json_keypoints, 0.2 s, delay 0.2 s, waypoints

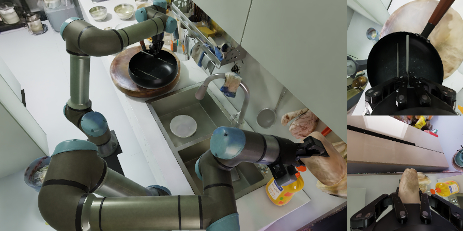R 473 -414 738, 82 -41 -41, -37 18 -91, 54. L 509 607 402, -19 -9 -98, 89 41 -21, 5. Camera -28 -479 1334, 32 53 -79, 85 -52 0
{"right": {"points": [374.9, -365.7, 787.1, 486.6, -421.1, 772.0, 459.5, -407.8, 704.3]}, "left": {"points": [532.5, 618.3, 519.4, 520.3, 612.5, 399.5, 498.2, 602.5, 404.8]}}

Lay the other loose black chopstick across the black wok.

{"right": {"points": [374.5, -366.3, 786.9, 480.0, -418.7, 756.3, 464.9, -411.2, 718.9]}, "left": {"points": [532.4, 617.9, 443.4, 518.6, 611.7, 323.9, 500.7, 603.7, 328.1]}}
